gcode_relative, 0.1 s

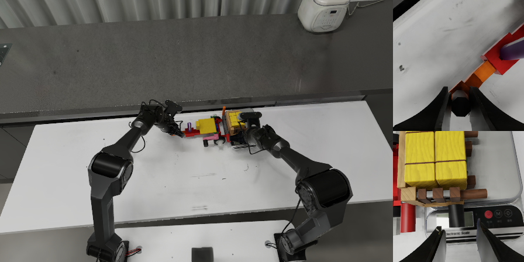R 392 -198 90, 50 5 -87, 6 -100 -2, 29. L 455 99 71, 29 -23 -93, -64 -77 -1, 16. Camera -98 10 933, 53 -1 -85, -5 -100 -2

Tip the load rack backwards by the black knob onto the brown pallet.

T1 G91 G1 X-10.8 Y-3.2 Z17.8 A2.8 B-0.3 C-1.1 S28.8
T2 G91 G1 X0.0 Y0.0 Z0.0 A0.0 B0.0 C0.0 S0.0
